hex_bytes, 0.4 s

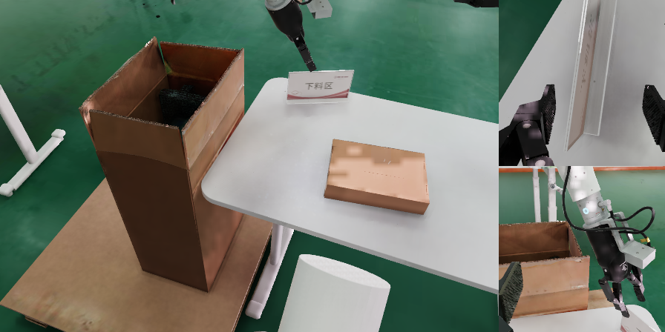R 354 263 730, -83 11 55, 55 -5 83, 97. L 176 594 1011, 44 87 24, 19 17 -97, 61. Camera 756, 0 71 70, 100 0 0

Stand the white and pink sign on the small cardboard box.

8008008008008008000007EB80182684E81287C61E
